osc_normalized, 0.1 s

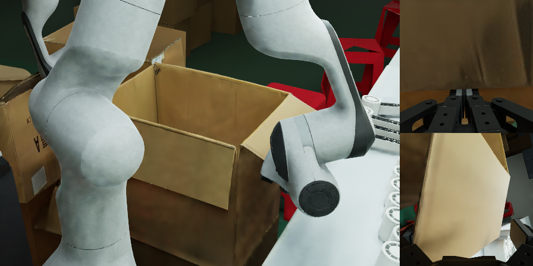R 523 -334 90, 70 64 -32, 45 -5 89, 85. L 503 349 -69, 12 -81 -58, -98 -19 7, 1. Camera -314 -893 688, 60 64 -48, 73 -69 0

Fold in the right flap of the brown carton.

[-0.001, -0.008, 0.024, -0.010, -0.020, 0.013, -0.99, -0.014, 0.040, 0.012, 0.022, 0.010, -0.007, 1.00]
